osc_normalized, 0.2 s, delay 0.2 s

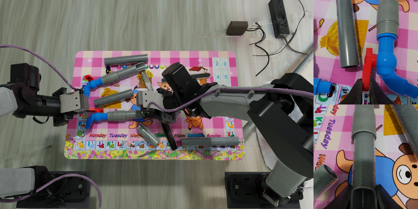R 221 37 20, -12 73 -67, 99 8 -9, 27. L 228 233 37, 12 -64 -76, -99 -17 -1, 8. Camera 55 7 715, 27 0 -96, 0 -100 0

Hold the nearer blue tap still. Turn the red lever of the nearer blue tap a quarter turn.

[0.003, 0.001, 0.000, 0.000, 0.000, 0.000, 0.49, -0.005, -0.018, 0.025, 0.238, 0.023, 0.014, 0.92]
